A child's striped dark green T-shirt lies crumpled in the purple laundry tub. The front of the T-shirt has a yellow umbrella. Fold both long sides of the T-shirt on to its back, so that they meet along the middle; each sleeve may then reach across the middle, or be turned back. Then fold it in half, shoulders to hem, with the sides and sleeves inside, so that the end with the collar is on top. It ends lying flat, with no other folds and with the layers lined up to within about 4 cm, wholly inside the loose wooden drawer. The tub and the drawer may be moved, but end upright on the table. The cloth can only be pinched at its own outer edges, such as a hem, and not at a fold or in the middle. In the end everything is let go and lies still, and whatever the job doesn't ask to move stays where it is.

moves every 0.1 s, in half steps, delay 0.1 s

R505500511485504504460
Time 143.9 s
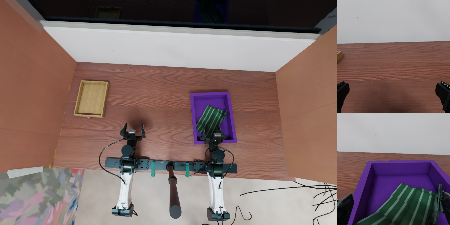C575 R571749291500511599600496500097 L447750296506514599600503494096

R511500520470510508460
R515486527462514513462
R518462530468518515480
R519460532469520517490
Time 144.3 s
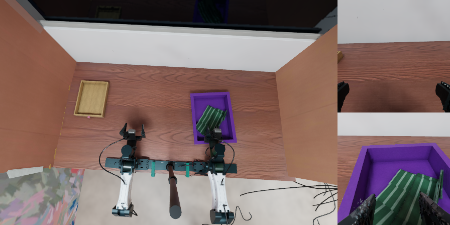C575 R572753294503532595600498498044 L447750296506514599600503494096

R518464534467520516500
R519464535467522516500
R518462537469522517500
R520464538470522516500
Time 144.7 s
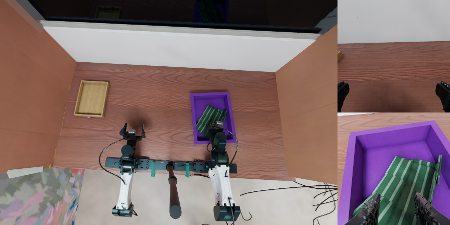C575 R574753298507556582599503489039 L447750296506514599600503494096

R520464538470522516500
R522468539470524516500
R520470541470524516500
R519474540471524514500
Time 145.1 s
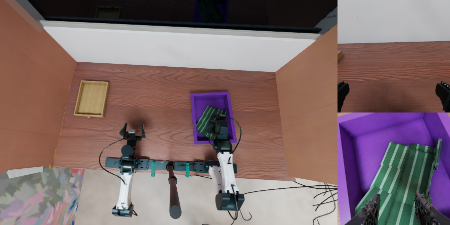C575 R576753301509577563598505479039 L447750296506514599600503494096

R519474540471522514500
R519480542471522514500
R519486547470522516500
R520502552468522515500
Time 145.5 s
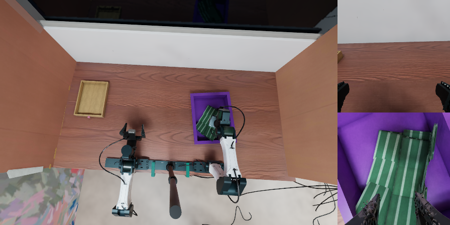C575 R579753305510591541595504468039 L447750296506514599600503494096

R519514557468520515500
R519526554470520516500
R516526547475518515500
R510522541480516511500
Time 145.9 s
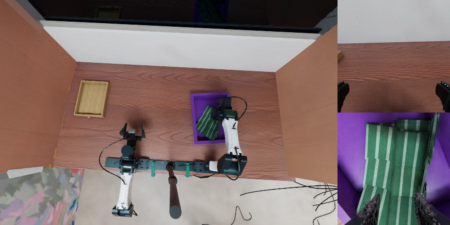C575 R582758311507598517591501459039 L447750296506514599600503494096

R506508531490512508500
R505506528494510505500
R508504527494510505500
R508508527493510507500
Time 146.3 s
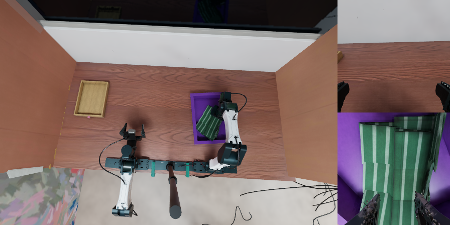C575 R583762315504600508589500455039 L447750296506514599600503494096

R507510525493510507500
R506508523494508505500
R506506523495508504500
R506506523495508504500
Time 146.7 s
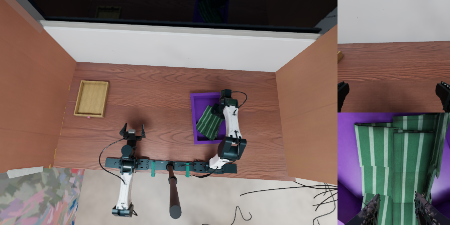C575 R584764317502600501588499453039 L447750296506514599600503494096

R505504521495508504500
R505500518498508503500
R504496515502506501500
R503494514503506502500
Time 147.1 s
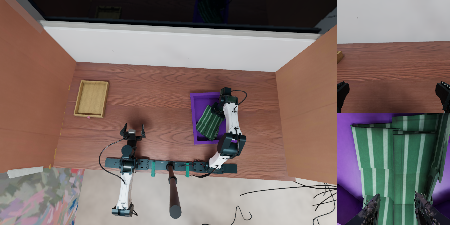C575 R584766318501600497587498452039 L447750296506514599600503494096

R503494514503504502500
R503494514503504502500
R503496509
R501498506
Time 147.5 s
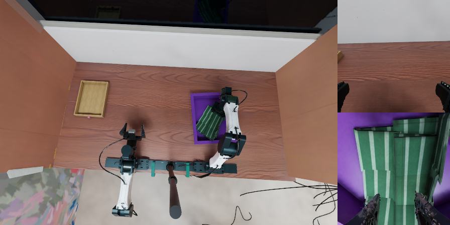C575 R584765319500600498587499451039 L447750296506514599600503494096

hold
hold
hold
hold
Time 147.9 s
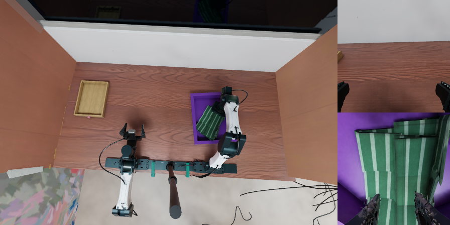C575 R584765319500600499586500450039 L447750296506514599600503494096

R503530502
R505560503
R505580496497498501500
R502586482490496500500
R501574481490496500500
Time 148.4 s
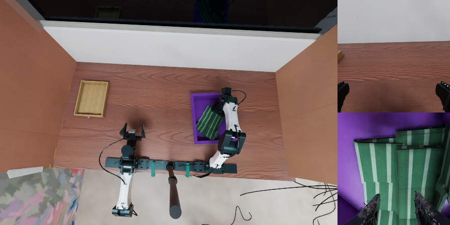C575 R585772322500600501586500449039 L447750296506514599600503494096

R500550483493494500500
R500542483496494499500
R500540486496494499500
R501540484494494501500
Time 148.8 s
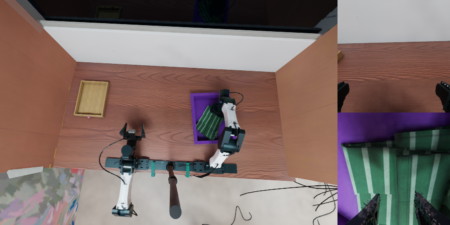C575 R586779322500600500586500449039 L447750296506514599600503494096

R502540482493494500500
R501538481494494501500
R500536483496494499500
R500534483494494501500
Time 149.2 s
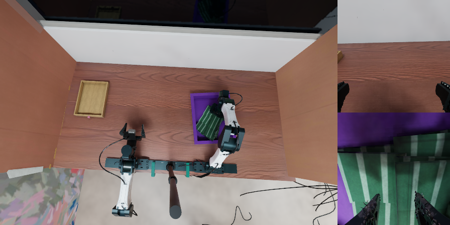C575 R586783322500600500586500449039 L447750296506514599600503494096

R500534483493494500500
R498530482493494500500
R498524482496494499500
R498518482496494499500
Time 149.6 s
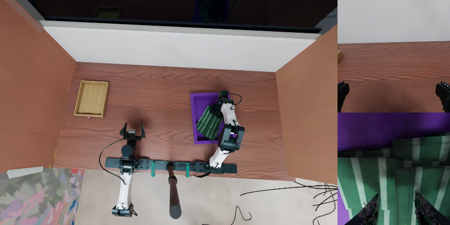C575 R586785322500600500586500449039 L447750296506514599600503494096

R498516482496494499500
R496516481496494499500
R496516481496494499500
R498514482496496499500
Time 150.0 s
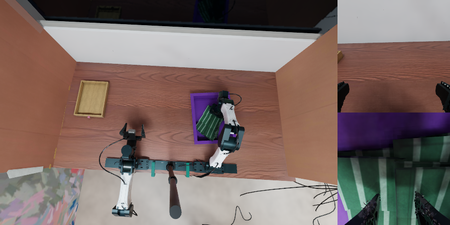C575 R586786322500600500587500450039 L447750296506514599600503494096

R497514483493496500500
R497512483494498501500
R497512483494498501500
R497512486
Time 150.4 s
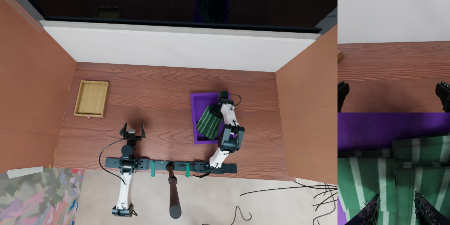C575 R586786322500600500587500451039 L447750296506514599600503494096

R496512488
R496512488
R496512488
R496512488
R496512488
R497512486
R496512488
R496512488
R496512488
R496512488494500501461
R496512488494500501461
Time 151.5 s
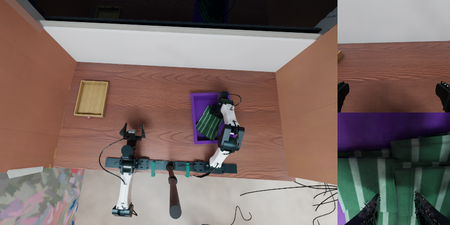C575 R587786322500600500587500451027 L447750296506514599600503494096

R496514488494500501485
R497512491496500502489
R496510492496500502489
R496510492496500502489
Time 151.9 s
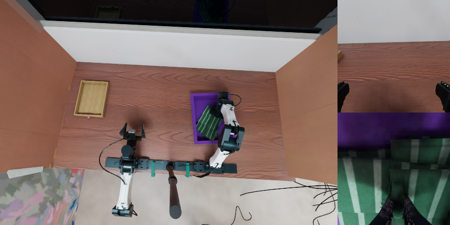C575 R587786321501600499587499451011 L447750296506514599600503494096

R496510492
R496510492
R497510493
R497510493
R497510493
R496510492
R497510493
R497510493
R497510493
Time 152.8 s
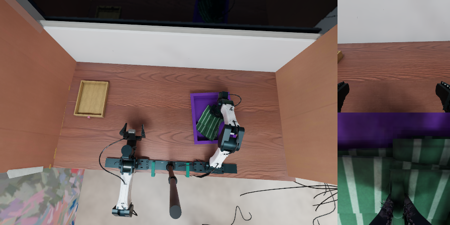C575 R587786321501600499587499451011 L447750296506514599600503494096

R496510492
R497510493
R497510493
R496510495
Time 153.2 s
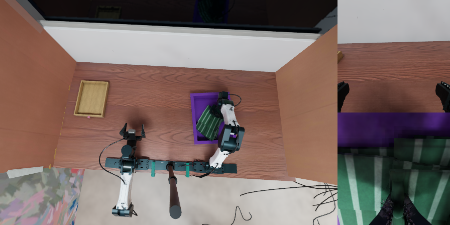C575 R587786321501600499587499451011 L447750296506514599600503494096

R496510495
R496480495506500502490 L499492502500502500484
R496450495515500503490 L498486503500506500484
R496420499522502503490 L499478504501508498492
R501416513525502503490 L508470503506512499500
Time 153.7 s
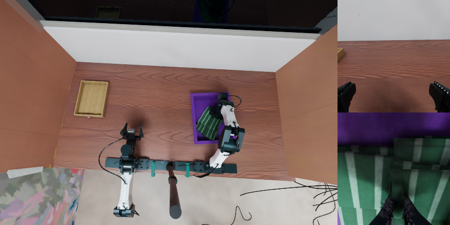C575 R586785318500600499587500451011 L445751296504516599600503495081

R502396521532502500490 L513458502507514500500
R503390517533502501490 L511452502507516500500
R501378516536502501490 L509448504509516501500
R501396513530502502490 L513456502509516501500
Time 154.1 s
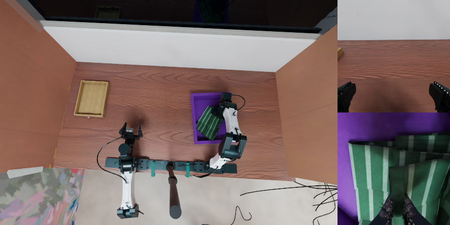C575 R586774320499599512587507451011 L444749297507517598600501493081

R501396513529502500490 L516458501508516503500
R501394513529502500490 L513454502506516502500
R503376517533504501490 L509448504508516503500
R504382522534504499490 L511454502509514501500
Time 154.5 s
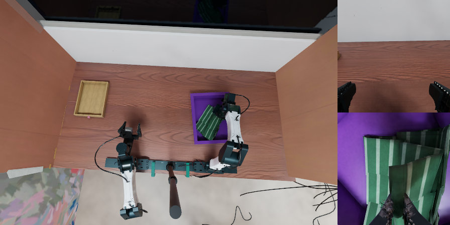C575 R586764319497598519586512451011 L444747298511517598599501489081

R505374528538502502490 L513456502509516501500
R503368527541502504490 L512454504509516501500
R503356527544502506490 L509448504508516503500
R502348528546502510490 L509448504508518503500
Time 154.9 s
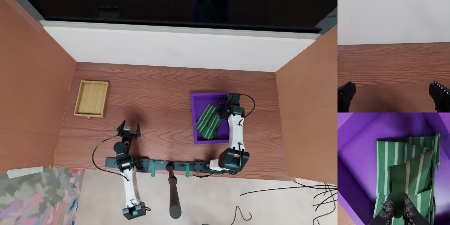C575 R586753320496595530585519451011 L444744299515516598599499485081

R501346527550500512490 L511446502508518503500
R497354525549498514490 L512450504508518503500
R495352521547498516490 L513448502509518504500
R494346523547496516490 L512450504509518504500
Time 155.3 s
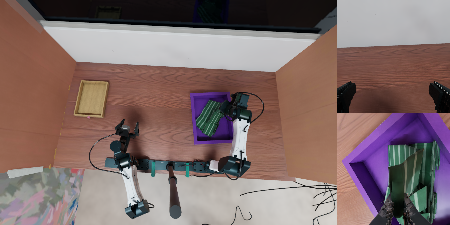C575 R587739323490589545583533454012 L443740300520516597598499480081

R494342520549496514490 L509448504509518504500
R492372512539496510490 L511456502509516504500
R489370509539498510490 L512458501508516503500
R489362509543498512490 L512456501508516503500
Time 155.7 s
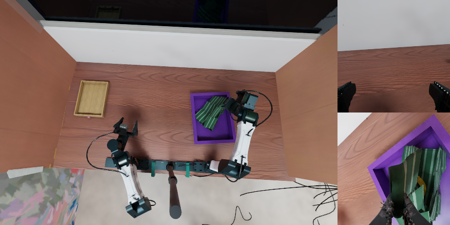C575 R588727326483580558580545461012 L443737301525516596597498475081

R492346512546498515490 L508450503509514504500
R491366506539500510490 L509458501509512504500
R481362506543498512490 L507458500509514504500
R477360506544498513490 L506454502507514505500
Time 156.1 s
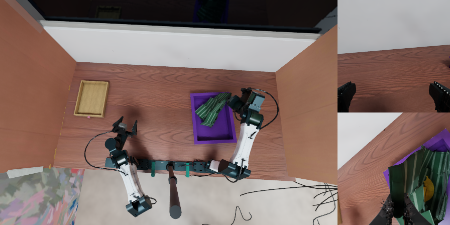C575 R587716329477571567577555467012 L443734301529515595596498471081

R475350505547500516490 L505450503507514505500
R466342501550500515490 L508450503509516504500
R455340498549498517490 L506454502508516503500
R453348494545498516490 L506456502508516503500
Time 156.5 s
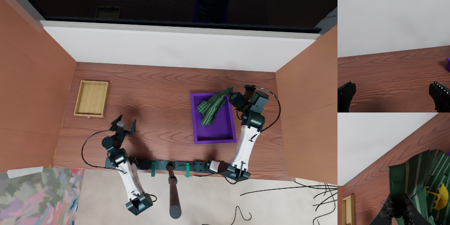C575 R586704333473557578572566477011 L442730302532514593595497468081

R441356491539496517490 L508452503508516506500
R426360491533494515490 L509456501507516505500
R420356489532492517490 L507456500507516505500
R437370486528494512490 L506462499507512505500
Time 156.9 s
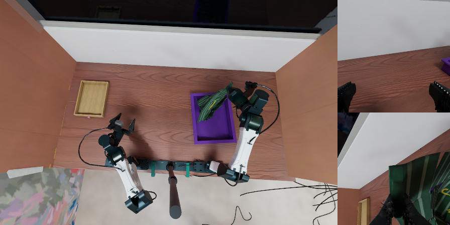C575 R579693335467545583567573487011 L442726303537514592593497463081

R437382486526496511490 L506462499508512503500
R427390489525496513490 L506462499508514503500
R418388492527496514490 L504458501506514502500
R440400488524500511490 L507462500507512505500
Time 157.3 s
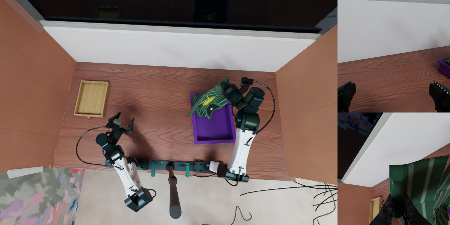C575 R568683337461536585562578495011 L441723304541513590591497459081

R443402488524502511490 L508460498507512505500
R436404487524504511490 L506462499507512505500
R423398488525502513490 L503458502507514505500
R441406486524504511490 L504464501507512505500
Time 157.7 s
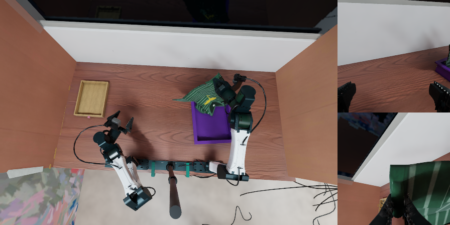C575 R556677339456530585558581502011 L441720305544513589590497456081

R447404488523504513490 L506464499507512505500
R442406492523504513490 L504464498506512502500
R428400492524502514490 L504458498508514503500
R446412490523504513490 L507462497507512505500
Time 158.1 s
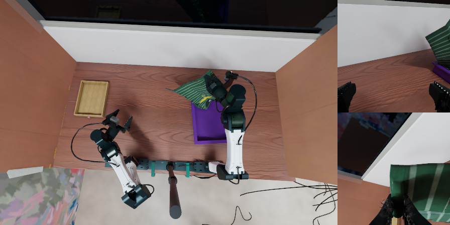C575 R544671340453523585555583508011 L440718306547513587588496453081

R449412489521504515490 L507464497507512505500
R446408490523504516490 L506460499507512505500
R435402489525502517490 L503460499508514503500
R451408486520504516490 L504464498508512503500
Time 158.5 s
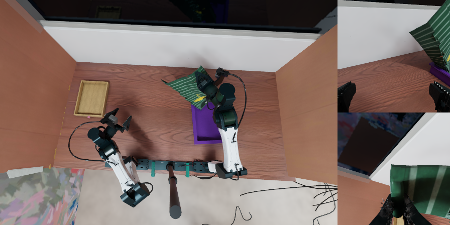C575 R533667342451516585551585513011 L440715307551513585586495449081

R461412486519504515490 L505466496507512505500
R469412486520504516490 L507466497507510505500
R470414484521504515490 L504466498508510506500
R476420481518504512490 L504470498507508505500
